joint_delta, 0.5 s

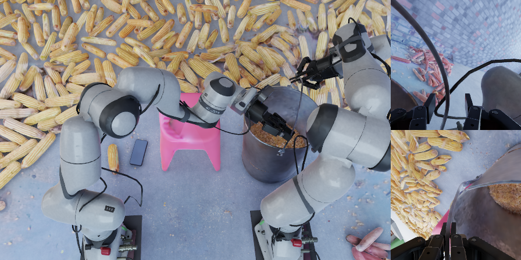R joints 23 -7 -52 -126 40 106 11, 488 -410 430, 19 68 -71, -77 -34 -53, 8. L joints -14 34 -45 -104 -73 121 90, 241 -349 435, -63 -76 -15, -68 45 57, 45. Camera -359 -6 1521, 51 -1 -86, -4 -100 -1

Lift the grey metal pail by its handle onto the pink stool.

R504481512482505524512493 L496508499509500500509501
